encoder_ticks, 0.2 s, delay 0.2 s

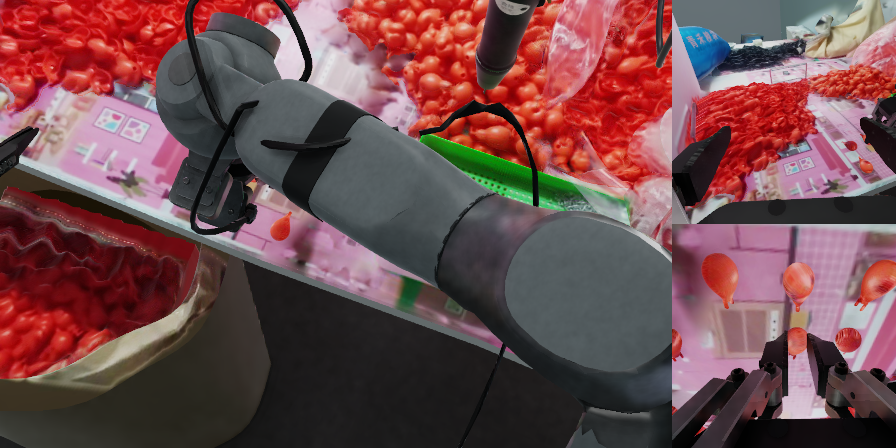R joints -142 -86 96 81 -6 15 -60, 504 116 17, 23 11 -97, -10 99 9, 18. L joints 98 -64 -70 -135 -40 32 25, 420 320 179, 93 -27 -26, -27 -96 3, 100. Camera 155 -135 959, 33 15 -93, 41 -91 0
434,1071,3141,2967,1980,2219,1367,18,3165,1320,1252,515,1597,2417,2334,100

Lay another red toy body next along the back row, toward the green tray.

433,1073,3141,2969,1979,2219,1368,29,3165,1320,1252,515,1597,2417,2334,100
